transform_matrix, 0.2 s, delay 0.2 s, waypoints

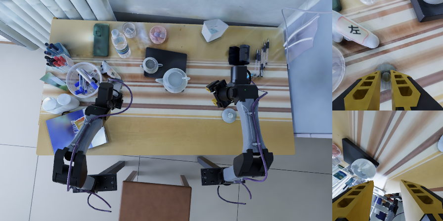R 381 -254 138, 14 42 -90, -83 -44 -34, 48. L 424 177 36, 47 -19 -86, -36 -93 1, 14. Camera 225 -36 1173, 9 -1 -100, -5 -100 1
right matrix: 0.536 -0.832 0.143 0.381 -0.795 -0.441 0.417 -0.254 -0.284 -0.337 -0.898 0.138; gripper: 0.048
left matrix: 0.804 -0.360 0.473 0.424 -0.307 -0.933 -0.188 0.177 0.509 0.006 -0.861 0.036; gripper: 0.014

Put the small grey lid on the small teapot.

right matrix: 0.801 -0.535 0.269 0.323 -0.553 -0.833 -0.013 -0.341 0.231 -0.139 -0.963 0.122
left matrix: 0.764 -0.432 0.479 0.483 -0.363 -0.902 -0.235 0.089 0.534 0.006 -0.845 0.122; gripper: 0.000
